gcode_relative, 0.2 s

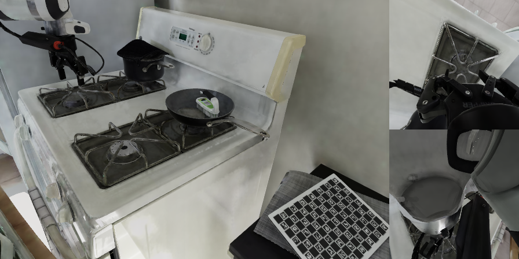R 434 405 65, 0 3 -100, -22 97 3, 88. Camera 62 -462 403, 66 53 -53, 64 -77 4

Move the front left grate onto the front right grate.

G91 G1 X0.2 Y-0.3 Z-0.3 A-0.2 B0.0 C0.0 S88.0
